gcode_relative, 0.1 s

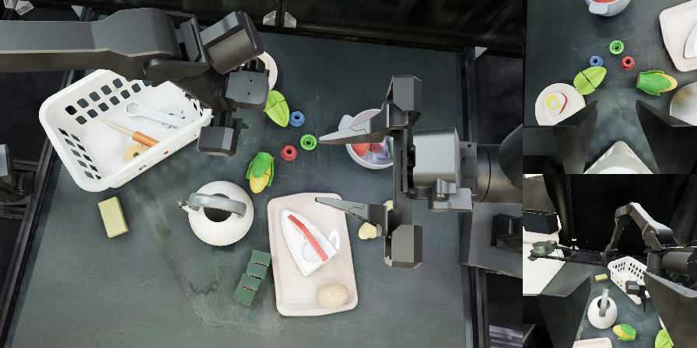R -2 -72 343, -1 98 -22, 99 3 12, 60. L 157 39 122, 9 -42 -90, -99 7 -13, 45. Camera -115 -6 712, 27 1 -96, 10 -100 2

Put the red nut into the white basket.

T1 G91 G1 X0.0 Y0.0 Z0.0 A0.0 B0.0 C0.0 S60.1
T2 G91 G1 X-7.6 Y-23.6 Z-19.0 A-1.0 B1.4 C2.1 S45.0
